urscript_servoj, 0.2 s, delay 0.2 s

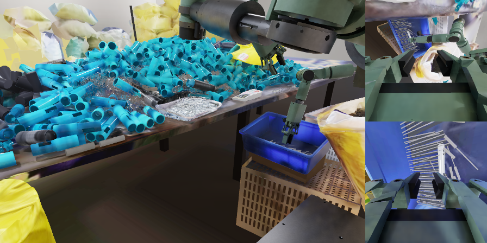R joints 132 -40 -141 -90 80 70 46, 395 -377 -206, 3 25 -97, -8 -96 -25, 24. L joints -11 94 -9 -61 -114 54 -64, 410 -218 173, -14 -63 -76, -17 -74 65, 42. Camera -139 767 329, 71 -61 -35, -65 -76 0
servoj([2.3118, -0.6965, -2.4656, -1.5683, 1.3892, 1.2277, 0.8025]) # right
rq_move(175) # right
servoj([-0.2002, 1.6464, -0.1555, -1.0707, -1.9983, 0.9502, -1.1152]) # left
rq_move(112) # left

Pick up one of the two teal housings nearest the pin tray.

servoj([2.2122, -0.5515, -2.3258, -1.7006, 1.6349, 1.1007, 0.7795]) # right
rq_move(68) # right
servoj([-0.1959, 1.6527, -0.1516, -1.0708, -1.9979, 0.9501, -1.1150]) # left
rq_move(105) # left
